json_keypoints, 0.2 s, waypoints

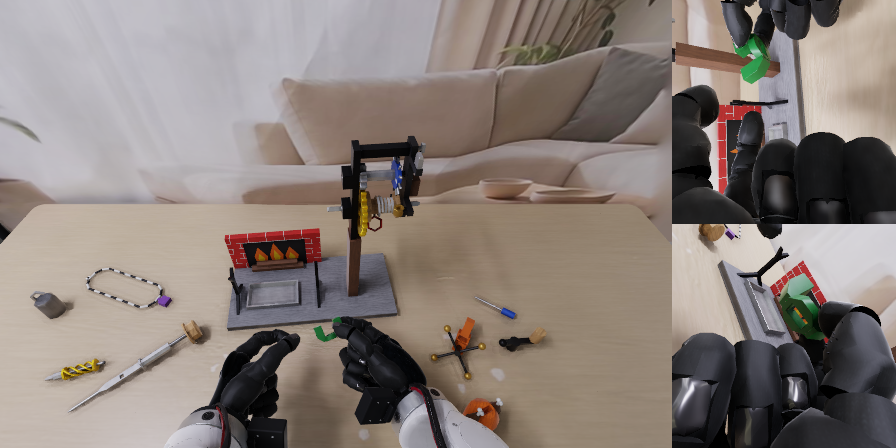R 431 -12 123, 67 58 46, -48 -13 87, 8, tips -2 -142 196, 13 -155 195, -4 -123 119, -5 -129 104, 21 -117 97. L 392 59 145, 75 -64 15, 44 32 -84, 26, tips -17 141 203, 4 168 192, -4 127 108, 4 136 94, 15 128 80. Camera 161 -10 622, 70 1 -72, 0 -100 -1
{"right": {"points": [350.4, -82.0, 68.1, 437.5, -10.0, 110.8, 424.0, -13.7, 135.3], "thumb": [-1.7, -141.6, 196.2], "index": [12.8, -154.6, 194.7], "middle": [-3.8, -123.5, 119.5], "ring": [-4.7, -128.6, 103.8], "little": [20.6, -117.4, 96.6]}, "left": {"points": [301.8, 136.7, 127.7, 401.9, 66.6, 126.2, 381.9, 52.1, 164.5], "thumb": [-16.8, 140.6, 202.8], "index": [4.3, 167.7, 192.1], "middle": [-3.9, 127.3, 107.5], "ring": [4.4, 135.9, 94.0], "little": [14.8, 127.9, 80.2]}}

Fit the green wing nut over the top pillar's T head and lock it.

{"right": {"points": [338.4, -51.5, 75.3, 437.0, -2.6, 124.1, 428.7, -7.4, 141.7], "ring": [-4.8, -128.7, 103.8], "little": [20.5, -117.5, 96.5]}, "left": {"points": [301.8, 136.7, 127.5, 401.6, 66.4, 126.7, 382.3, 52.4, 163.9], "thumb": [-16.9, 140.4, 202.9], "index": [4.3, 167.8, 192.2]}}
